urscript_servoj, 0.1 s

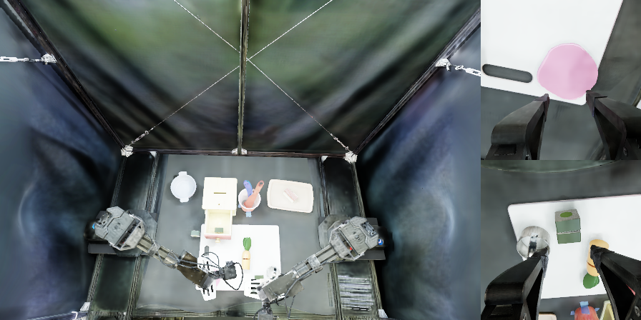R joints 31 17 2 -3 72 -56, -204 -102 117, 5 1 -100, 2 100 1, 42. L joints -28 15 13 3 60 -44, -178 116 76, 4 -5 -100, -97 -25 -2, 41. Camera -212 11 1236, 44 -1 -90, 2 -100 2
servoj([0.5389, 0.2939, 0.0269, -0.0572, 1.2619, -0.9732]) # right
rq_move(81) # right
servoj([-0.4893, 0.2553, 0.2220, 0.0599, 1.0399, -0.7756]) # left
rq_move(85) # left

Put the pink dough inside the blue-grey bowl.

servoj([0.5525, 0.3321, -0.0056, -0.0854, 1.2637, -0.9854]) # right
rq_move(82) # right
servoj([-0.5004, 0.2659, 0.2266, 0.0658, 1.0256, -0.7647]) # left
rq_move(88) # left
